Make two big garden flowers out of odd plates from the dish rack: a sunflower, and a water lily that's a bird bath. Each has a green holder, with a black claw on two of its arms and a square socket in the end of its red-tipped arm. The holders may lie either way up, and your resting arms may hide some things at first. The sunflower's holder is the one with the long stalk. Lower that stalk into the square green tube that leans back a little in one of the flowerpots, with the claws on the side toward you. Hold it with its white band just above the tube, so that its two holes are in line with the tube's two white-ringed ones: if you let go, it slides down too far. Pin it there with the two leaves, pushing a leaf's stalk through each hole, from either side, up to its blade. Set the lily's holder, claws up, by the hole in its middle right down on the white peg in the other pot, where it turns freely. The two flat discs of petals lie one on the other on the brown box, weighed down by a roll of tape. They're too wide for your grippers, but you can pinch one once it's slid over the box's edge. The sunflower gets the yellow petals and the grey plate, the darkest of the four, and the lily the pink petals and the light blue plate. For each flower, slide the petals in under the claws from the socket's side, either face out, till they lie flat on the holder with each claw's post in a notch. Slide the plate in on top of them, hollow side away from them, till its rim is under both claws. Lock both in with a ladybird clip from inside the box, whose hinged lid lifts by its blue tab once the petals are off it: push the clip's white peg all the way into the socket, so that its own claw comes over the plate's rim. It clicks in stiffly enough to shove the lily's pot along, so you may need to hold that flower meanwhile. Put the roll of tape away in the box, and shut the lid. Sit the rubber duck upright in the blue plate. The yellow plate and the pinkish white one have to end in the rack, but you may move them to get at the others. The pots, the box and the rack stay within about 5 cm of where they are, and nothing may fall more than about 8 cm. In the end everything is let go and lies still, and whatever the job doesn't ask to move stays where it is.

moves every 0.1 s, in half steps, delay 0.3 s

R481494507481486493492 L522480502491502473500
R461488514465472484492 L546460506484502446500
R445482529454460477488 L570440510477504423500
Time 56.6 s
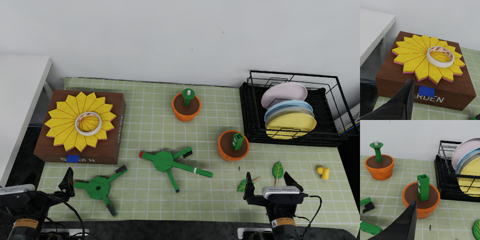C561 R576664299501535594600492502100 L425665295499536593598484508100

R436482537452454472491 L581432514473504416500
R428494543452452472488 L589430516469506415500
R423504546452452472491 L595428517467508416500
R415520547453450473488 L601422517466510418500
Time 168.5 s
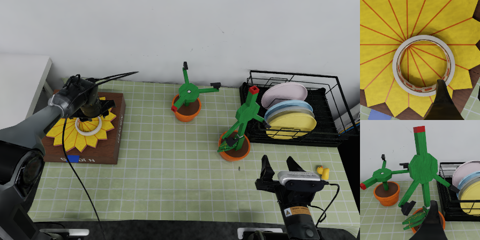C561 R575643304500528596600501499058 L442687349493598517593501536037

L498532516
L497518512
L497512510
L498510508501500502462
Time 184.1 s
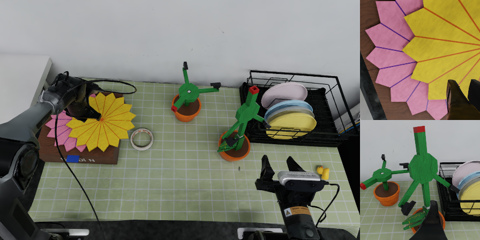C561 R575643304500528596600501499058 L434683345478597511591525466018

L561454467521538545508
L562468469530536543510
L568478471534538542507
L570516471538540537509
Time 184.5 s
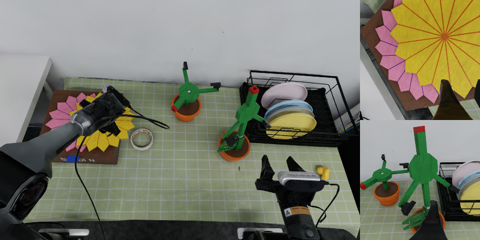C561 R575643304500528596600501499058 L448675338459586529568550447032

L570546471539540531506
L560574469533540523508
L559588466525540515505
L544568475515530506500
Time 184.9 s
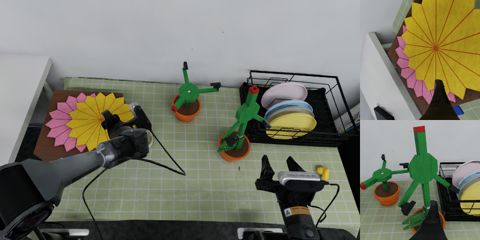C561 R575643304500528596600501499058 L461675332453568556542573446044

L529546483510520503500
L512524493506510502500
L502512499503504503500
L498508499
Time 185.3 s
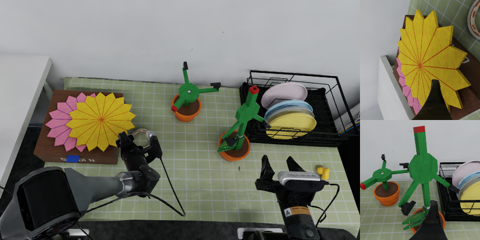C561 R575643304500528596600501499058 L469687327461559571528581448049

L496506501
L496506501
L496506501
L496504499
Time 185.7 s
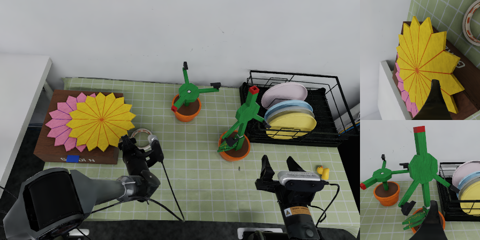C561 R575643304500528596600501499058 L470687327463558572527581448049

L496502499
hold
hold
hold
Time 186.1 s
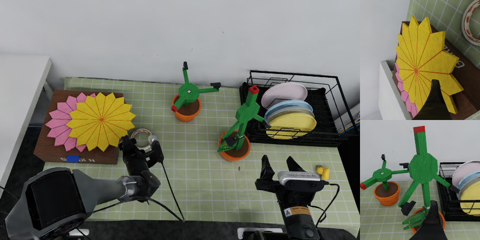C561 R575643304500528596600501499058 L469688327462558572526581448049

hold
L491510518
L482524535
L477534546502500501500
L478538550
L481538547501500498495
L484536545499500496495
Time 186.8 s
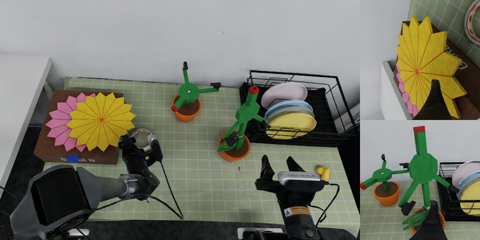C561 R575643304500528596600501499058 L467691331461556573524583449049

L487530542499500496493
L491526541500500494495
L497518532
L501512525
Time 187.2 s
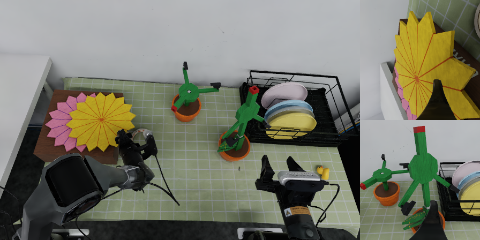C561 R575643304500528596600501499058 L463697337460556573523583449042

L504506516
L506502510
L506500508
L506500508
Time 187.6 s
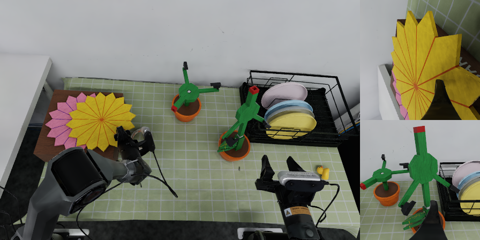C561 R575643304500528596600501499058 L461700341461556573523583449040

L506500508
L506500508
L505500505
hold
hold
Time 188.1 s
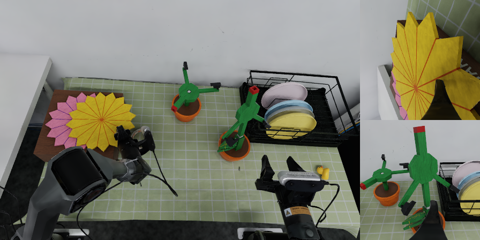C561 R575643304500528596600501499058 L462700341461556573524583449040

hold
hold
L500500500500500500489
L501502498500500500489
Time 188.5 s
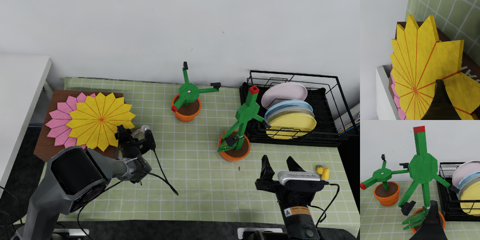C561 R575643304500528596600501499058 L462700342462557573525582449040

L501502498500500500484
L501500498500500500489
L500480500500500500489
L498460501500500500490
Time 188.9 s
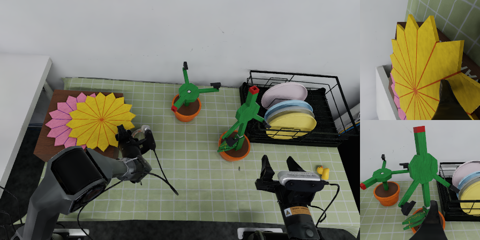C561 R575643304500528596600501499058 L462700342462557573525582449024

L497442503500500500487
L495438503499498498489
L490440506497498497489
L488442507495496497491
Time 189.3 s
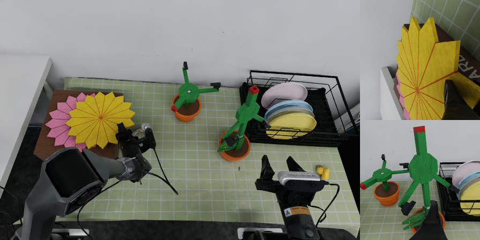C561 R575643304500528596600501499058 L463694343463555575523583450018

L487446509495496497487
L485450510493496496489
L482454512493496496491
L482454514493496496492
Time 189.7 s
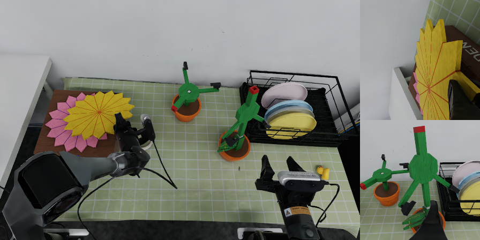C561 R575643304500528596600501499058 L462681346463554576522584451010

L484448512495496495493
L487442509495498497494
L492452506497498497494
L495460505
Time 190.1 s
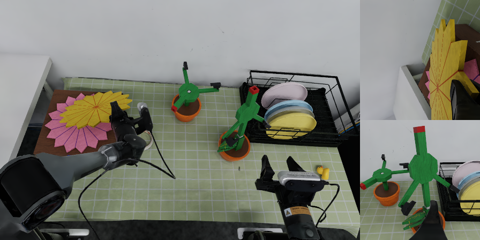C561 R575643304500528596600501499058 L459672349462555574523583450006

L498476501
L496484499
L496488499
L496488499
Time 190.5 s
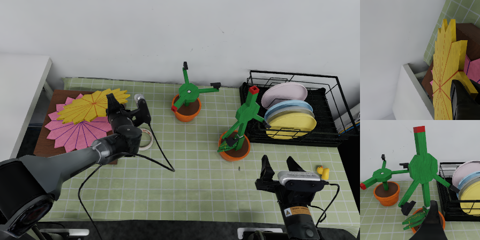C561 R575643304500528596600501499058 L459667350463558573525582448006

L496488499
L496488499
L496490501
L498494501
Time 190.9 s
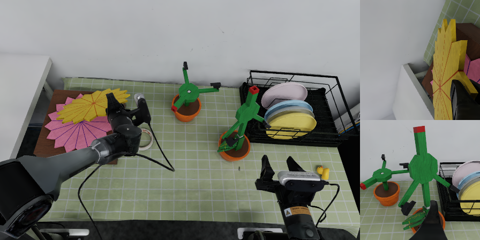C561 R575643304500528596600501499058 L459667350463558573525582448006

L498496499
hold
hold
hold
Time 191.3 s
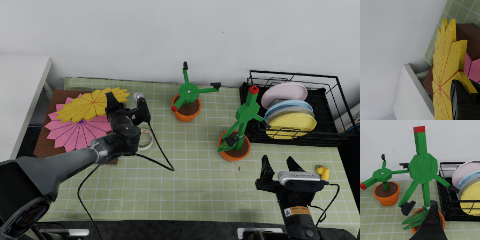C561 R575643304500528596600501499058 L458665350463557573525582449006

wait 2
L517472469494508490494
L531444440486514482494
L544428414482524474494
L556430401479530471494
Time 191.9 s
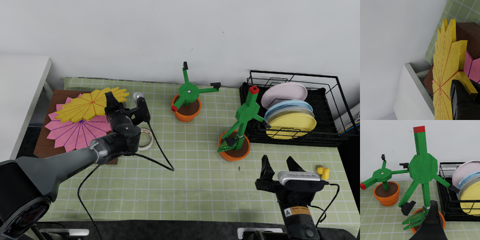C561 R575643304500528596600501499058 L458664349463558573527582449006

L568438402479532463494
L580444403477534456494
L593448417477528448494
L604450431478522444494
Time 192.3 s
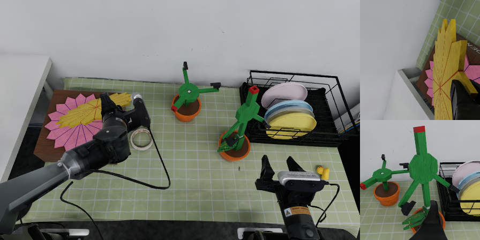C561 R575643304500528596600501499058 L465650335483569570532571438006

L610452445477516440494
L616450453477512438494
L627442460475506433494
L635434466474504429494
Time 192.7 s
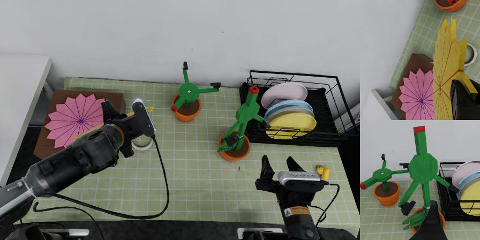C561 R575643304500528596600501499058 L479641322511579560543551425006

L640428472472502428494
L641424476470500428494
L635420483471500432494
L629416491473500437494
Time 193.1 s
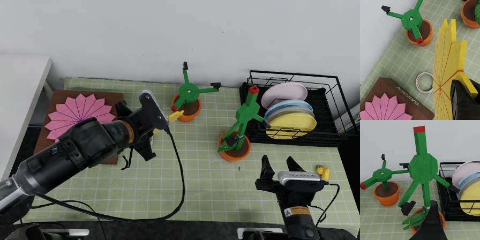C561 R575643304500528596600501499058 L497631316540578548555521419006

L625414505478504442494
L624414515484504446494
L627422534492506452494
L629430553501506459494
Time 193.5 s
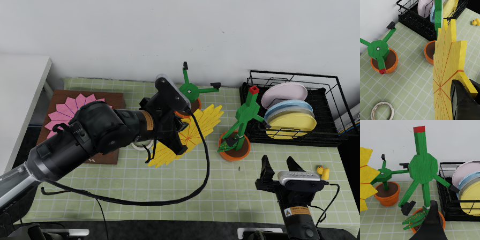C561 R575643304500528596600501499058 L517618313565567535556489418006

L626452571513506468494
L621472582521506477494
L611492582526504482494
L603504578527504484494
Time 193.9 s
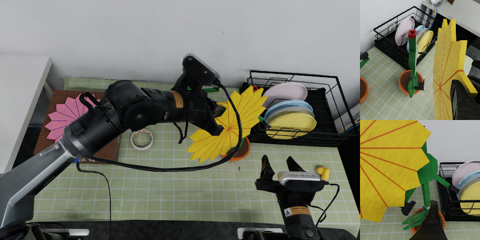C561 R575643304500528596600501499058 L537607320579553531549475416006

L575516562520502487494
L551524549516502488494
L526526534509500490494
L511526530507498489494
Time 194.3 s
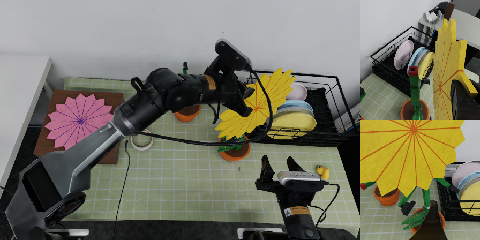C561 R575643304500528596600501499058 L553610333583545534545483412006

L502520523503496490494
L500514523502496492494
L500496516502496492494
L501486513504496493494
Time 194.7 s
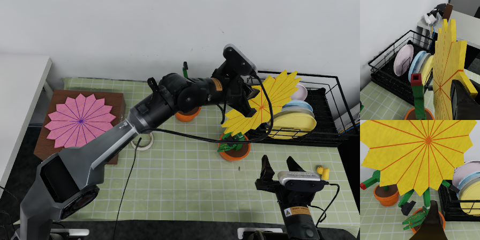C561 R575643304500528596600501499058 L556617335584543532542485411006

L501488513504494493494
L501488513502494492494
L501488511502496492494
L501488511502496492494
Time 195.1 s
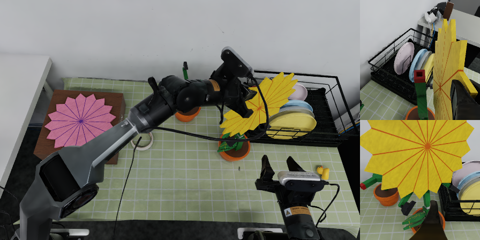C561 R575643304500528596600501499058 L556618336584543532542485411006

L500490508502496494494
L498494506
L499498504
hold
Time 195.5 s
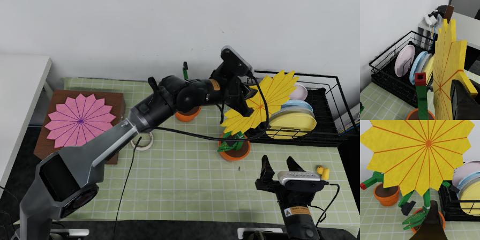C561 R575643304500528596600501499058 L556617337585541534543485411006

hold
hold
hold
L497504505
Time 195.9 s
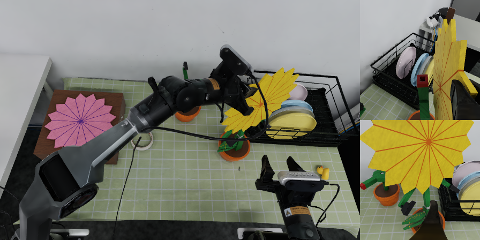C561 R575643304500528596600501499058 L556617337585540534543484411006

L495508511499500498494
L494512515
L493514517499498498494
L495516511
L499520504
L502520499
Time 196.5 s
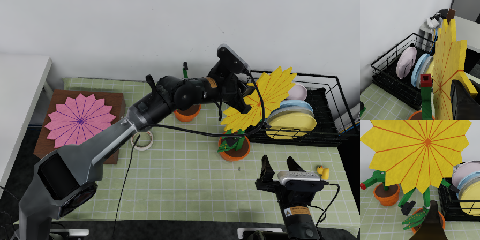C561 R575643304500528596600501499058 L555618339585539535544483412006

L503518497
L503510497
L503504497
L503500497
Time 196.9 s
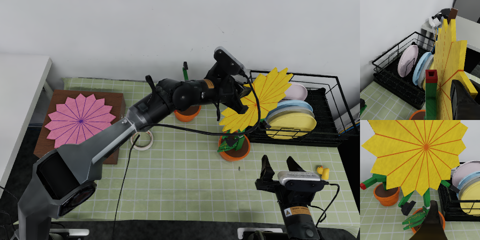C561 R575643304500528596600501499058 L554622340585539535545482412006

L501500496
L501500496
hold
hold
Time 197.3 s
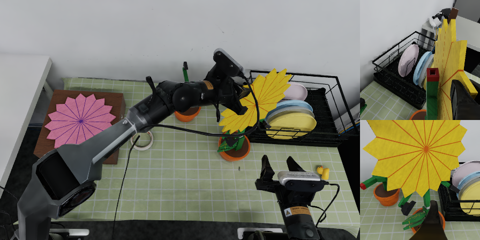C561 R575643304500528596600501499058 L554622340585539535545482412006

hold
L502502499
L502504499
L502506499
L503508497499502502494
L503510495
L503512495
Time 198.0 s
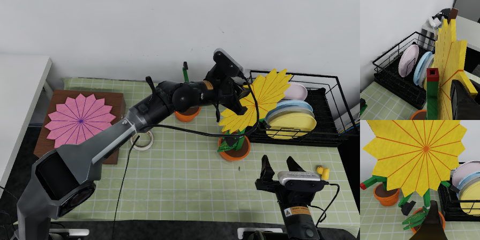C561 R575643304500528596600501499058 L554622340585539535545482412006

L505518495
L506520493
L506520493
L506522493
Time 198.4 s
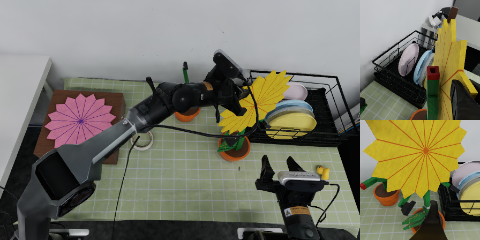C561 R575643304500528596600501499058 L554624340585540535544483412006

L506520493
L504518493
L504520493
L504522493
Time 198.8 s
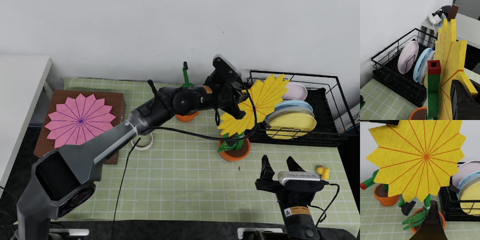C561 R575643304500528596600501499058 L555627340585540535544482412006

L506526493
L506526493
L506526493
L506526493
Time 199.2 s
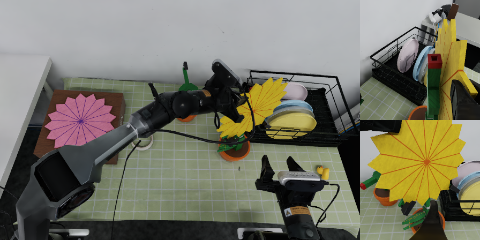C561 R575643304500528596600501499058 L555631339585540535544482412006

L506518493
L503510495
L503506495
L503506497
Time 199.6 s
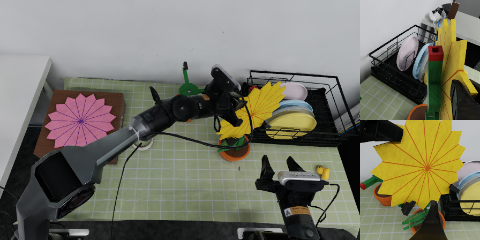C561 R575643304500528596600501499058 L555634338585539535544482412006

L503504497
L503504497
L503504497
L503504497
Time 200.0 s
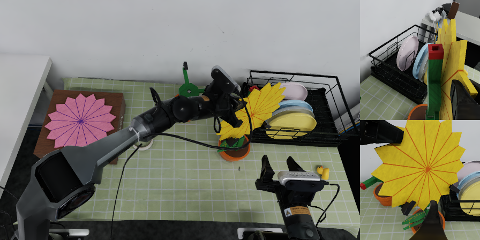C561 R575643304500528596600501499058 L555634338585539535544482412006

L503504497
L502504499
L500504500
hold
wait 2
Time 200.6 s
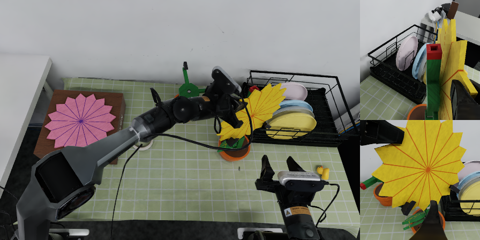C561 R575643304500528596600501499058 L556634338585539535544483412006

hold
R514492518485512517500 L500502500498500501514
R527482536470524533500 L500502500498500499510
R539480554460534547492 L497506510498500501516
R543486563458538555492 L493508519498500501510
R547498571459538559490 L493508517496500501507
R551504574461538560494 L495506511
